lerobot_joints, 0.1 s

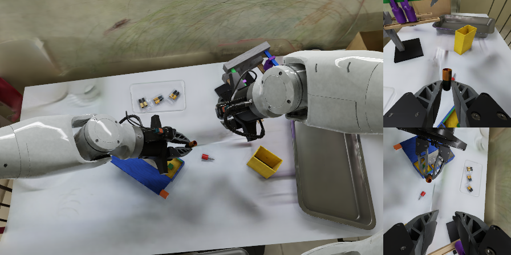R joints 66 -68 -83 -125 74 -6 19, 370 -133 200, 22 35 -91, 95 14 29, 30. L joints -13 -49 46 -113 -71 0 -12, 331 -38 101, 4 -77 -64, -100 -5 0, 13. Camera 102 -4 864, 34 -6 -94, -12 -99 2
{"right_j1.pos": 65.8, "right_j2.pos": -68.0, "right_j3.pos": -83.3, "right_j4.pos": -125.2, "right_j5.pos": 73.8, "right_j6.pos": -5.6, "right_j7.pos": 18.5, "right_grip.pos": 38, "left_j1.pos": -12.5, "left_j2.pos": -48.7, "left_j3.pos": 46.3, "left_j4.pos": -112.9, "left_j5.pos": -71.5, "left_j6.pos": 0.5, "left_j7.pos": -12.2, "left_grip.pos": 16}

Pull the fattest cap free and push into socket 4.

{"right_j1.pos": 63.5, "right_j2.pos": -68.3, "right_j3.pos": -83.5, "right_j4.pos": -129.2, "right_j5.pos": 59.8, "right_j6.pos": -10.1, "right_j7.pos": 10.3, "right_grip.pos": 39, "left_j1.pos": -12.5, "left_j2.pos": -48.7, "left_j3.pos": 46.3, "left_j4.pos": -112.9, "left_j5.pos": -71.5, "left_j6.pos": 0.5, "left_j7.pos": -12.2, "left_grip.pos": 0}
